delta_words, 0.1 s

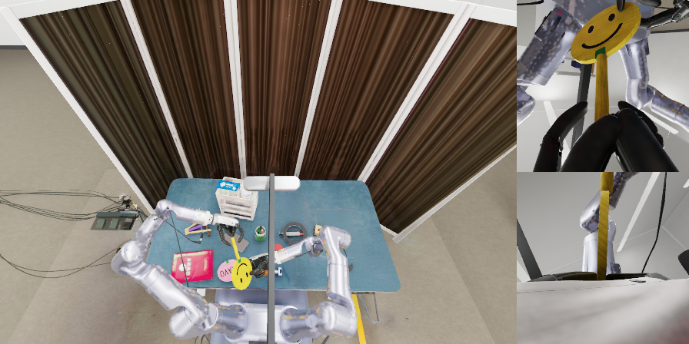R -42 1007 234, -55 -63 -55, -82 53 21, 6, tips -11 100 104, -30 104 136, -31 74 86, -43 74 67, -58 71 57. L -98 890 325, 42 18 -89, 88 17 45, 31, tips 20 95 118, 44 117 142, 34 77 77, 47 83 63, 62 81 51. Camera 1289, 0 79 62, 100 0 0

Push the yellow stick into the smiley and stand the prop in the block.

R right 1 down 1 near 1 tipaway 0 close 6t500500500i500500500 L left 1 away 2 tipaway 0 open 6t500500499
